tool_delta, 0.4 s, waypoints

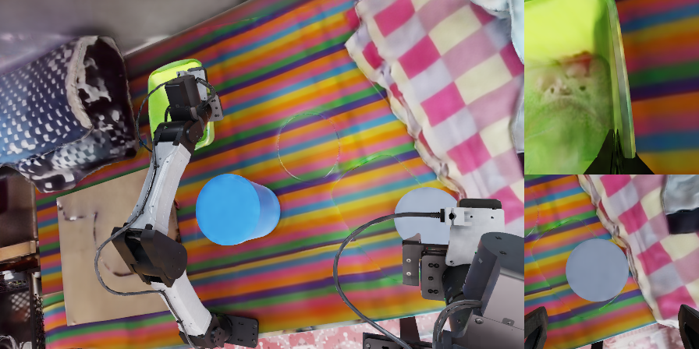R 81 565 -33, 3 89 46, 100 -2 -3, 98. L -456 787 317, -26 77 59, 96 23 13, 2. Camera 871, -35 93 13, 94 35 0

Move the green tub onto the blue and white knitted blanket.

R500500500 L478502529504495498498
